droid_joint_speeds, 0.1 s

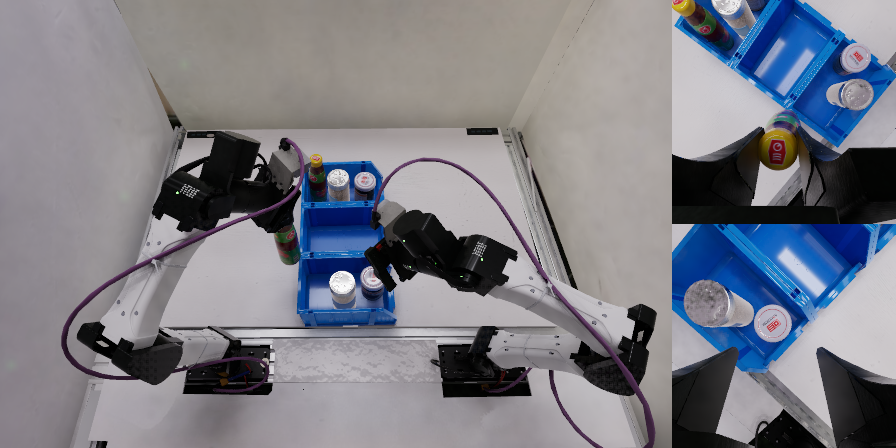R joints 58 62 65 -48 10 10, 173 -77 220, 52 49 -70, 69 -72 1, 80. L joints -29 74 97 -71 15 17, 235 138 318, 44 -53 -72, -78 -63 -1, 34. Camera -167 20 950, 51 2 -86, 0 -100 -3

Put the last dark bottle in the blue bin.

[-0.50, -0.14, 0.09, -0.19, -0.10, -0.10, 0.10, -0.38, 0.05, 0.14, -0.03, -0.18, -0.11, 1.00]
